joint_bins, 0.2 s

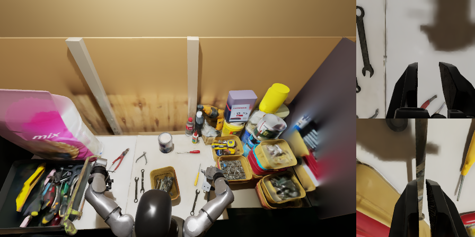R joints -96 -68 120 22 -26 -35 27, 306 -272 62, 20 -11 -97, 36 93 -3, 8. L joints -115 73 -133 38 85 -83 35, 206 336 132, -18 -4 -98, -18 98 -1, 21. Camera -50 -61 1051, 66 0 -75, 3 -100 2

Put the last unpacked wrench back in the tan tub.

106 119 123 96 146 132 161 0 128 128 128 128 128 128 128 64
